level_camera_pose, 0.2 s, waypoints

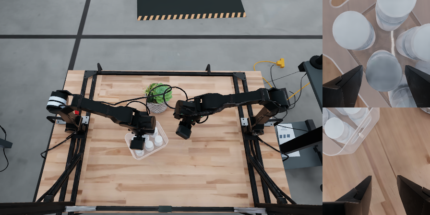R 109 909 330, -35 94 -1, 38 16 91, 27. L -79 973 297, 25 97 -3, -13 0 -99, 47. Camera 1046, 1 91 42, 100 -1 0
R527727332465594499538516591027 L480743324525597497487500401047

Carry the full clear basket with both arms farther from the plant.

R526728332466594499542516589026 L480739324526596496486500401046
